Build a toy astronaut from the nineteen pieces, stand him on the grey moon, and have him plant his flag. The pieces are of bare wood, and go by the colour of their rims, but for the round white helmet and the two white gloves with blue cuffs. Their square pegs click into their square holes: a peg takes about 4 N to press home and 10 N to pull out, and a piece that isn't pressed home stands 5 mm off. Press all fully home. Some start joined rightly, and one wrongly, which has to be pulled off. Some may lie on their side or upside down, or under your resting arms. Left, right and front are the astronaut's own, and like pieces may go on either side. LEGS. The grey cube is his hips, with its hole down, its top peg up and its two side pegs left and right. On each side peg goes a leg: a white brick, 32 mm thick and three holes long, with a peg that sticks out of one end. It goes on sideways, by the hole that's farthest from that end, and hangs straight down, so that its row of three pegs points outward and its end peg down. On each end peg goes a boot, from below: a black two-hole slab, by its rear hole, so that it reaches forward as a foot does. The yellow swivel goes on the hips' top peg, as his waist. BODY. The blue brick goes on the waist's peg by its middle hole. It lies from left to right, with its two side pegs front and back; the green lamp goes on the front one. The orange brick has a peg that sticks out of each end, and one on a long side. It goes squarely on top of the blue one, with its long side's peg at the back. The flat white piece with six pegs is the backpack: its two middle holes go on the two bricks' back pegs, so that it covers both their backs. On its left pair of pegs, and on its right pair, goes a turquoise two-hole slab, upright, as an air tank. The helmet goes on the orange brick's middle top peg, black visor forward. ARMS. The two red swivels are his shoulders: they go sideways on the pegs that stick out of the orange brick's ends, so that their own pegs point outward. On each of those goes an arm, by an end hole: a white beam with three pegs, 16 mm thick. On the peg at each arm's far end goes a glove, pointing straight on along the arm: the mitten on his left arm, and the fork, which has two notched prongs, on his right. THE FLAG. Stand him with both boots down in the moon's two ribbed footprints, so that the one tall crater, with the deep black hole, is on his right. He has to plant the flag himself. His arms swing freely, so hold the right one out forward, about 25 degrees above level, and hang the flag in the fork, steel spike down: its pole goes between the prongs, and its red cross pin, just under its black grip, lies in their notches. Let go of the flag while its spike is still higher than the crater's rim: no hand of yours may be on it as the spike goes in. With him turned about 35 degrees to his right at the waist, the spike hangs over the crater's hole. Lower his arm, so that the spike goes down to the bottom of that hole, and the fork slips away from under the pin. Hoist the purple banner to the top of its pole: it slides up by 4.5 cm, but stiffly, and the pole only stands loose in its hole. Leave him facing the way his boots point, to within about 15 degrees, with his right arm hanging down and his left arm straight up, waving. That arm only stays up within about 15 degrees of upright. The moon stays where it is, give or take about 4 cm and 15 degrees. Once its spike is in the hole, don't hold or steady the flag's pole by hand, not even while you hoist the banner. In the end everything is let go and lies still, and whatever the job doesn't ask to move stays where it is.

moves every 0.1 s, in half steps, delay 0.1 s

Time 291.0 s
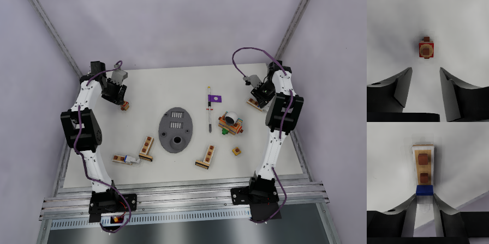C560 R605736412486598514567499574039 L418721413524587544587501450055

R498464490
R500442500
R500444504508498502500
R502448505510498503500
R503448506511498501500
